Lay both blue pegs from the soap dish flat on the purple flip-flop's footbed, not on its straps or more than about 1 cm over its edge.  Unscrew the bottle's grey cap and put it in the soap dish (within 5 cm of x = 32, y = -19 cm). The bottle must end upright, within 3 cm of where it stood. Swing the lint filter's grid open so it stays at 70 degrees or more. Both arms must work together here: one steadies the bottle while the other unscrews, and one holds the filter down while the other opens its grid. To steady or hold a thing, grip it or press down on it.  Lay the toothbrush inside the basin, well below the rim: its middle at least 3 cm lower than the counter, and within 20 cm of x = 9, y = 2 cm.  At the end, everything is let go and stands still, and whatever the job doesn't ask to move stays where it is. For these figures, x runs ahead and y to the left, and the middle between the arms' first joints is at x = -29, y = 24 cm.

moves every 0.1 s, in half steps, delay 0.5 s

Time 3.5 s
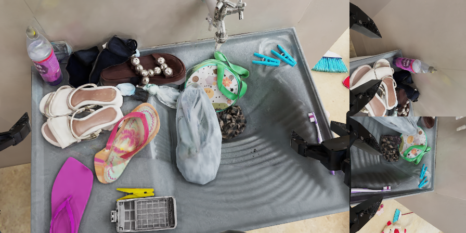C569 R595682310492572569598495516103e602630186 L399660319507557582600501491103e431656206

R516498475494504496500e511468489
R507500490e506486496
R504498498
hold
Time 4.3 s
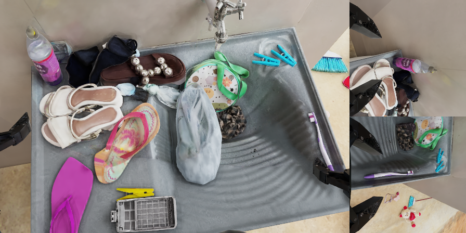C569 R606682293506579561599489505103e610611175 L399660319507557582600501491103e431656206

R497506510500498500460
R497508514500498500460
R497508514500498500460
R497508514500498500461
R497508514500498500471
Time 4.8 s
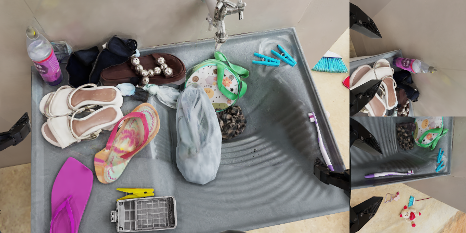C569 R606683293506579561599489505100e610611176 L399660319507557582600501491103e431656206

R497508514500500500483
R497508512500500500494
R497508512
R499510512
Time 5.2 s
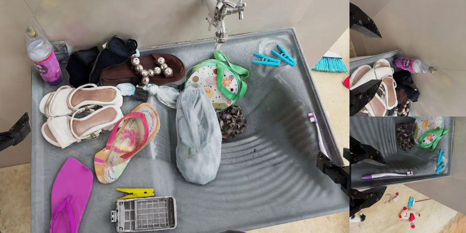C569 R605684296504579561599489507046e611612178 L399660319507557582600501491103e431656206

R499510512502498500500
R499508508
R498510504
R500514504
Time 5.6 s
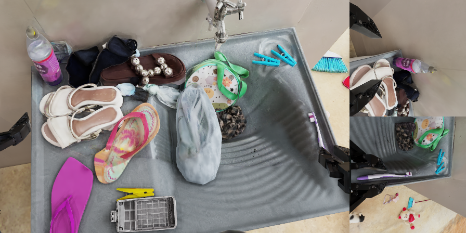C569 R604686298504580561599489508029e612614180 L399660319507557582600501491103e431656206

R500512504
R500512504
R500514502
R500500500
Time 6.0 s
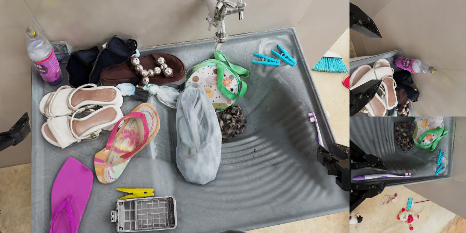C569 R604687299503579561599489509029e613614181 L399660319507557582600501491103e431656206

R500500500
hold
hold
R500500502502500500471
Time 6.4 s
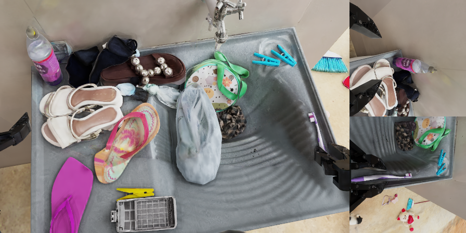C569 R603689300503579562599489509029e613615182 L399660319507557582600501491103e431656206

R502500502502500500471
R500502498500500502479
R500502498498500500490
R500502498500500500490
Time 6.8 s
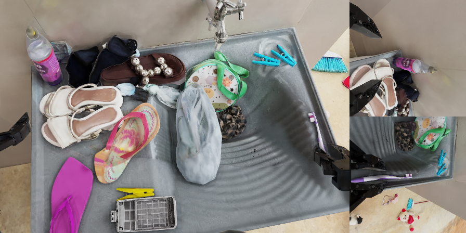C569 R603689300503579561599489509029e613615182 L399660319507557582600501491103e431656206

R500502498500500500490
R500474498
R498446498
R502428506
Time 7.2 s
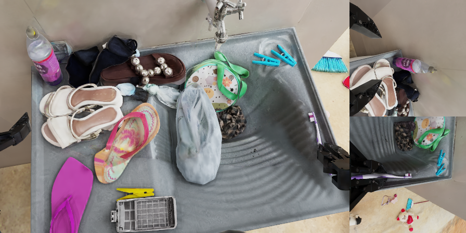C569 R603689300503579562599489508010e613615182 L399660319507557582600501491103e431656206

R501430508
R503456508
R503478510
R500494504
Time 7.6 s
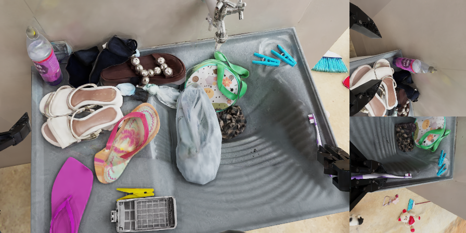C569 R603684299502580560599490509010e613615182 L399660319507557582600501491103e431656206

R500494504
R500494504
R500494504
R498496504
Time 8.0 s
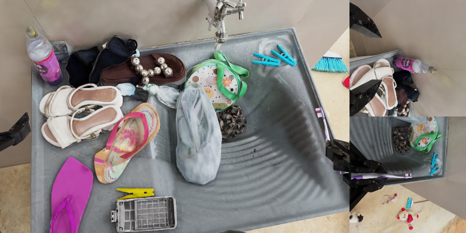C569 R603677299503579561599490508010e613614182 L399660319507557582600501491103e431656206

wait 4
R498502502500498500490e504496502
R490504505498496502490e513490511
R480512507494492506490e527482524
R473516510492490505490e536474536
R465522512490488507490e543466549
R457526511487486509490e548460561
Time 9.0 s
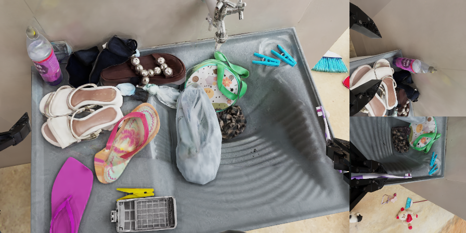C569 R602676300502579562599490509010e615613184 L399660319507557582600501491103e431656206

R455532511483486509490e551454575
R453536509479486509490e550450591
R453540507477486509490e544446603
R456544503476488506490e535446610
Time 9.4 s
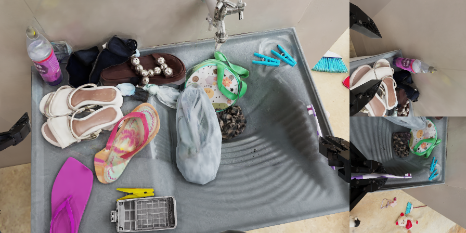C569 R596679303495581558599495516010e620609190 L399660319507557582600501491103e431656206

R458548499474492502490e525446620
R462548500472494500490e512448627
R466550500472496498490e498452632
R474552504472500494490e484458631
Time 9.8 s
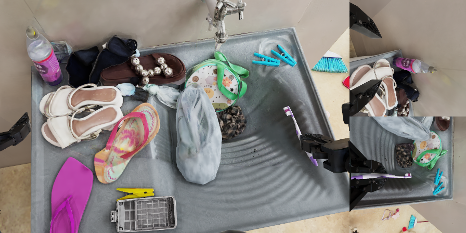C569 R586684305483587546597506525010e629600207 L399660319507557582600501491103e431656206

R478554503475502490490e472464628
R480552505477502487490e460472622
R484550507479502487490e453476615
R485542515485502485490e445480605
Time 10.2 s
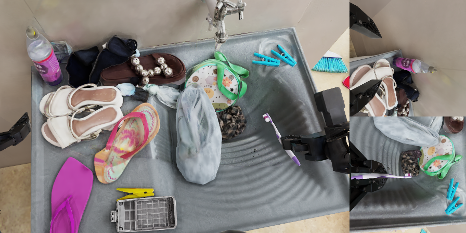C569 R576693306479593529595514526010e632590231 L399660319507557582600501491103e431656206

R489542513487504485490e444488591
R489538509489504485490e445494577
R493534510491502485490e448498563
R492528505493502488490e455500549
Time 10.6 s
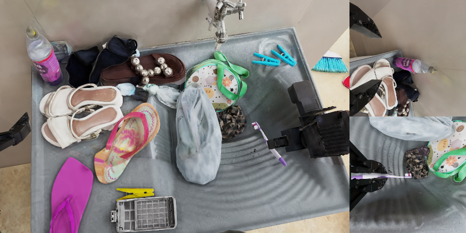C569 R571702307485598513597512522010e625584255 L399660319507557582600501491103e431656206

R496520506497502492490e468500534
R498514502e481500519
R502508500e492500507
R502502500
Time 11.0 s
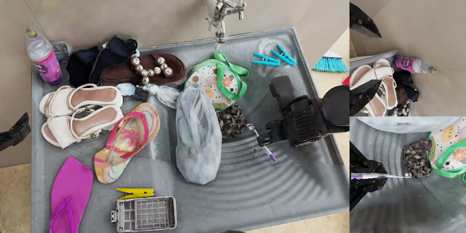C569 R568709310495600505598504518010e616581271 L399660319507557582600501491103e431656206

R502502502
hold
hold
hold
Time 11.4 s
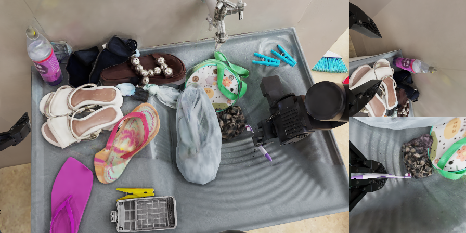C569 R567712310499600503599501517010e610581276 L399660319507557582600501491103e431656206

hold
R502506500
R502512500
R500512498
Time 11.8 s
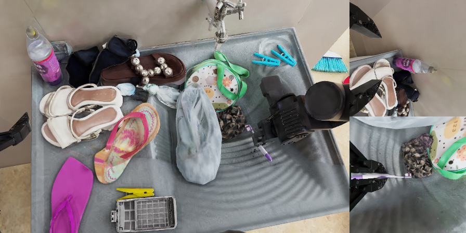C569 R567712311499600504599501517010e610581277 L399660319507557582600501491103e431656206

R500512498
R500514500
R500512500
R500510498
R500512500
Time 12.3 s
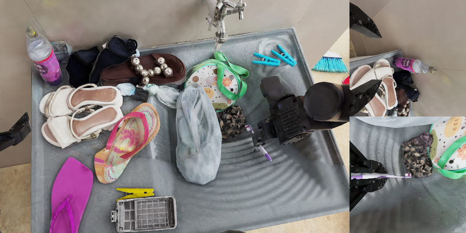C569 R567713311499600504599501517010e609582277 L399660319507557582600501491103e431656206

R500510502
R500512500
R500500500
R500500500
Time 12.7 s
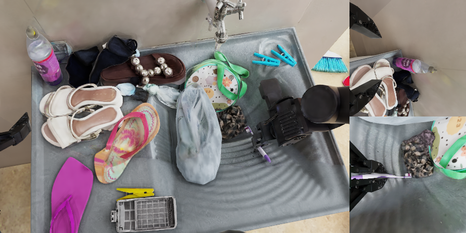C569 R567716311499600503599501517010e608583278 L399660319507557582600501491103e431656206

hold
hold
R500500500500500500528
R500500500500500500528
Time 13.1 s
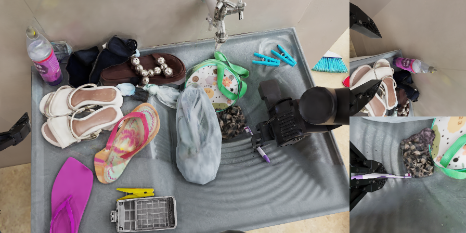C569 R567717311499600504599501517010e608584279 L399660319507557582600501491103e431656206

R500500500500500500525
R500500500500500500510
hold
hold
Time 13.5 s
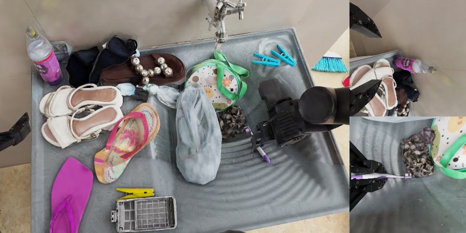C569 R568717311499600504599500517012e608584279 L399660319507557582600501491103e431656206

hold
hold
R500474504
R501448508
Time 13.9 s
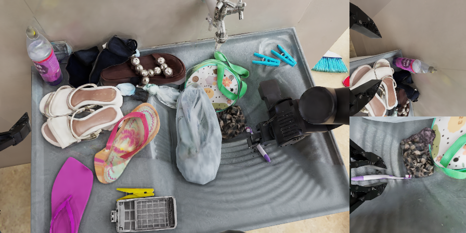C569 R568717311499600504599501517037e608583278 L399660319507557582600501491103e431656206

R501418522510500503500
R502404530516500503500
R504394538524500506500
R505390548534500508500
R505392548538502508500
R503392548538502508500
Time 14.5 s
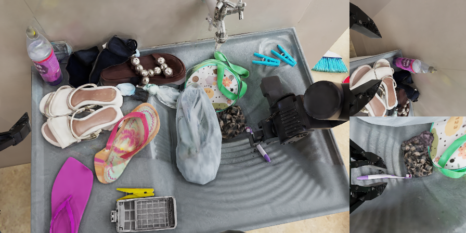C569 R568709312499600505599500517037e612580274 L399660319507557582600501491103e431656206

R499412540530500508500
R498430534524500507500
R499462518512500505500
R498484506
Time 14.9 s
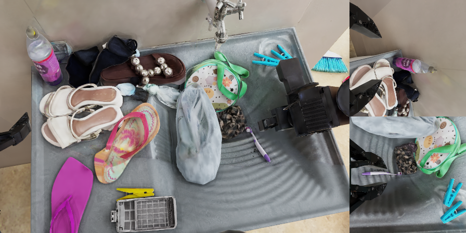C569 R571686321496596528599499517037e624578257 L399660319507557582600501491103e431656206

R498496502
hold
hold
hold
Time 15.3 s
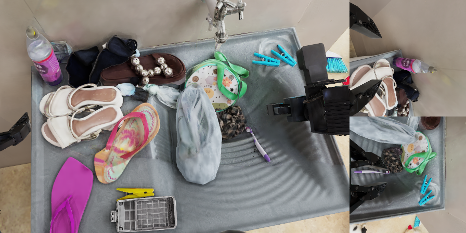C569 R571675326493591540599501517037e629582247 L399660319507557582600501491103e431656206

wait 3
R500500504e500498502
R505500518504502502500e498498506
R514500539508502502500e498496508
R520500557510502505500e495494514
R525500576514500505500e493492520
R533498588518498505500e491494521
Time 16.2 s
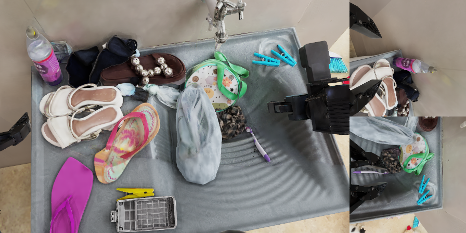C569 R571675327492591540599501517037e630582246 L399660319507557582600501491103e431656206

R534496594520496505500e490494525
R536490602522494505500e488496529
R532486604522488505500e486498533
R528484600522482505500e484500535
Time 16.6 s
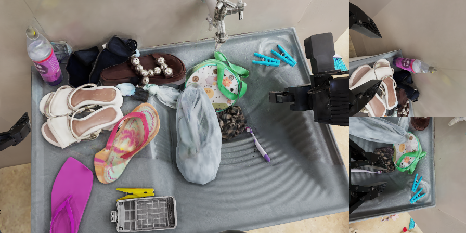C569 R573674338488587548598504517037e629581249 L399660319507557582600501491103e431656206

R524484592522478503500e482504535
R519484581522472499500e480508537
R508488567518468497500e478510537
R501496550514464497500e478514537
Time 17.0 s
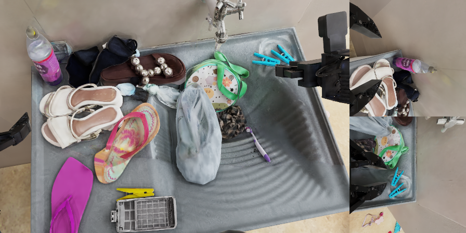C569 R579670359480577560597506525037e626580254 L399660319507557582600501491103e431656206

R496504534512462495500e476520535
R497516516506460492500e476522533
R494526500502460492500e476524531
R495532488499462490500e476526529
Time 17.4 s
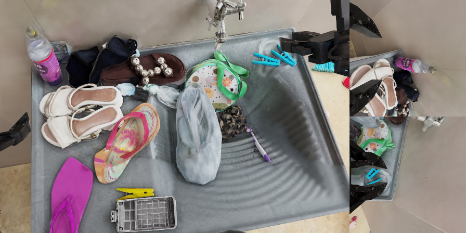C569 R580665378463566566587501549037e622581262 L399660319507557582600501491103e431656206

R498540474495462490500e478528525
R500540468495464490500e479528521
R504544462493470490500e481526517
R506540462491474491500e485522513
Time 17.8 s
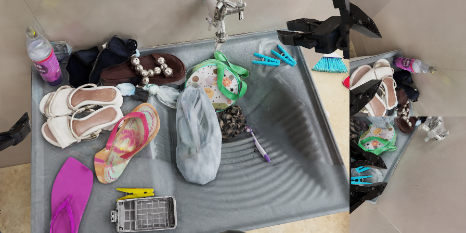C569 R578667380447565555568494573037e618585268 L399660319507557582600501491103e431656206

R506532468492480494500e485520511
R507526476494486494500e490514507
R505518482496492496500e494510504
R500508494e496506502
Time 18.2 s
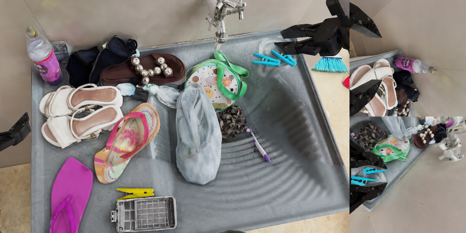C569 R578673374440570539549494587037e614589272 L399660319507557582600501491103e431656206

R500504498
hold
hold
hold
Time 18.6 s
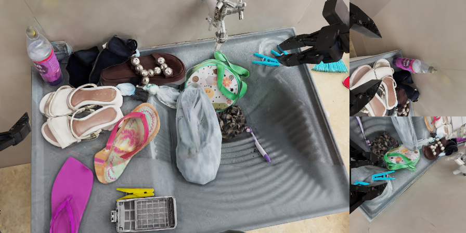C569 R579678368439574529539496592037e612592273 L399660319507557582600501491103e431656206

R498508502
R496512504
R494514504
R494514506
R496508504
R496508504
R496510504500502500500
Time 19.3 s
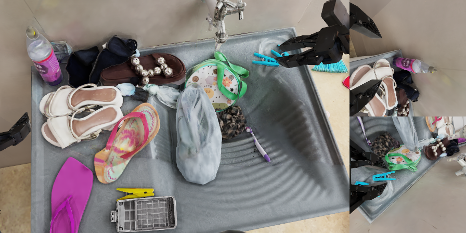C569 R578679369439574529539496592037e611593274 L399660319507557582600501491103e431656206

R494514504
R494514504
R494514506
R496514506500502500500
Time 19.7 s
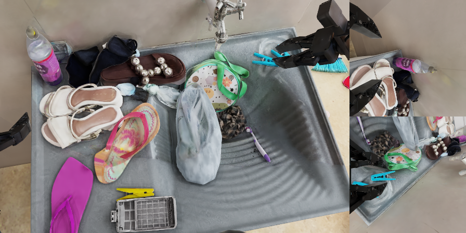C569 R578681370439574529539496592037e610594275 L399660319507557582600501491103e431656206

R496516504
R496512504
R498512502
R498512502
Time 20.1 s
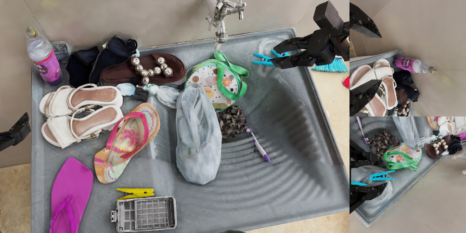C569 R576684371440574529539496592037e608596276 L399660319507557582600501491103e431656206

R500514500
R498514500
R500512500
R498512500
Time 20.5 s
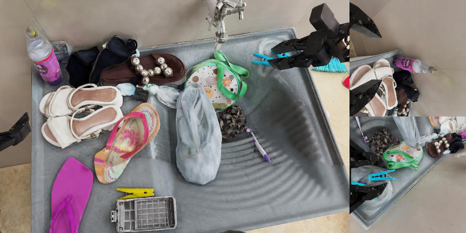C569 R576686371440574530540496592037e607598277 L399660319507557582600501491103e431656206

R500512500
R498514500
R500514500
R498514500
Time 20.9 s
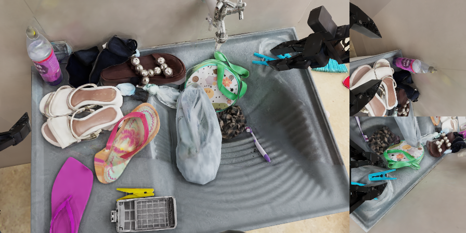C569 R576688371440574530540496592037e605600278 L399660319507557582600501491103e431656206

R500508500498500500472
R500504500498500500472
R500502500500502500478
R500504498500502500485
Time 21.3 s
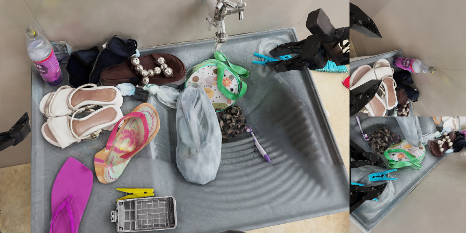C569 R576690371440574530540496592037e604601278 L399660319507557582600501491103e431656206

R500504498498500500485
R500500500500500500485
hold
hold
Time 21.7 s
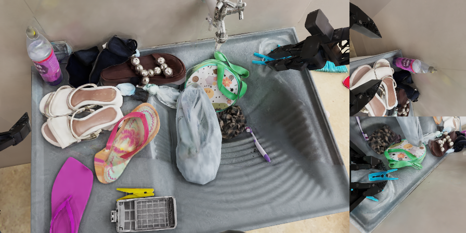C569 R576691372440574530540496591024e603602279 L399660319507557582600501491103e431656206

hold
hold
R500500498498498500490
hold
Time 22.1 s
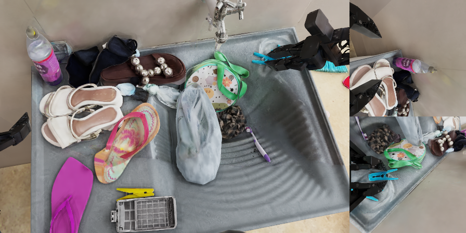C569 R575691372440574530541496591024e603602279 L399660319507557582600501491103e431656206

R500480500
R500462496
R501436484
R500424470
R500430472
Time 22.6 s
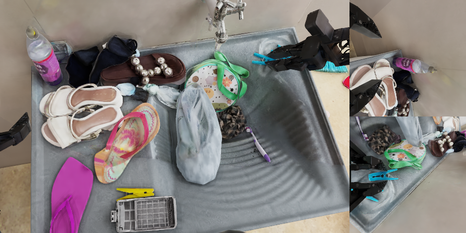C569 R576691371440574529540496592024e604601278 L399660319507557582600501491103e431656206

R497444480
R497470490
R498488500
hold
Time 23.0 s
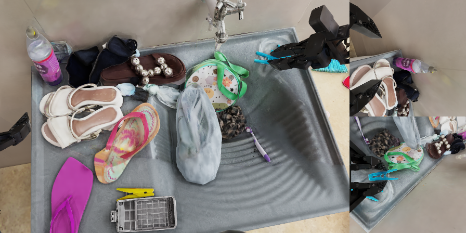C569 R576682367440575529540497592024e610594274 L399660319507557582600501491103e431656206

hold
hold
hold
hold
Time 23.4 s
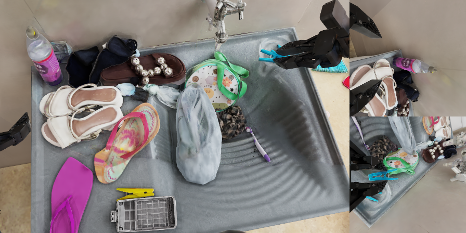C569 R576676364440574529540496592024e617589269 L399660319507557582600501491103e431656206

hold
R481490481
R460480461498500502490
R447474451
R445472452
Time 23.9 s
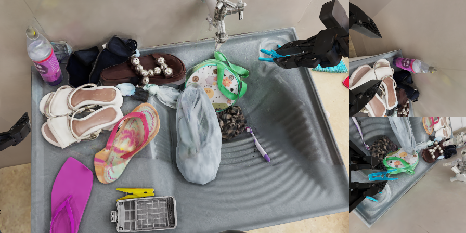C569 R576676365440574529540496592024e617588268 L399660319507557582600501491103e431656206

R445474450498500502490
R464480468
R460482469
R452482463
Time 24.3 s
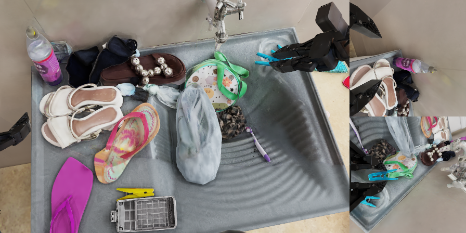C569 R568673357440574529540498591024e621586264 L399660319507557582600501491103e431656206

R441478454500498502490
R460482469
R458486469500500502490
R450488463
